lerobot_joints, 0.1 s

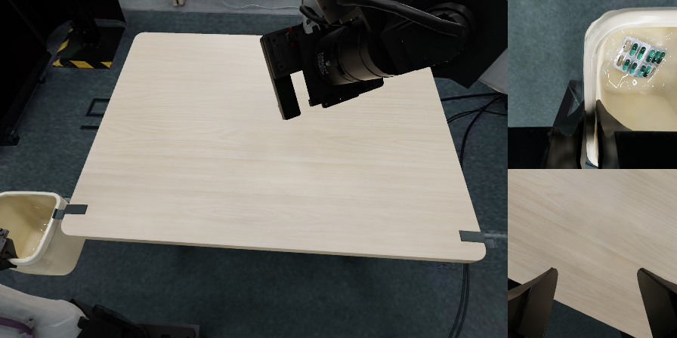R joints 51 114 117 -53 16 18, 344 51 227, 61 30 -73, 45 -89 0, 87. L joints 66 118 59 -17 -10 -23, 130 633 -73, -6 29 -96, 100 1 -5, 8. Camera 26 105 561, 49 5 -87, 7 -100 -2
{"right_j1.pos": 50.9, "right_j2.pos": 113.9, "right_j3.pos": 117.0, "right_j4.pos": -52.9, "right_j5.pos": 16.4, "right_j6.pos": 17.8, "right_grip.pos": 100, "left_j1.pos": 65.8, "left_j2.pos": 117.7, "left_j3.pos": 58.6, "left_j4.pos": -16.8, "left_j5.pos": -9.8, "left_j6.pos": -23.4, "left_grip.pos": 9}

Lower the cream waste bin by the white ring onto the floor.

{"right_j1.pos": 50.9, "right_j2.pos": 113.9, "right_j3.pos": 117.0, "right_j4.pos": -52.9, "right_j5.pos": 16.4, "right_j6.pos": 17.8, "right_grip.pos": 100, "left_j1.pos": 66.4, "left_j2.pos": 123.8, "left_j3.pos": 57.7, "left_j4.pos": -7.4, "left_j5.pos": -8.1, "left_j6.pos": -22.7, "left_grip.pos": 0}
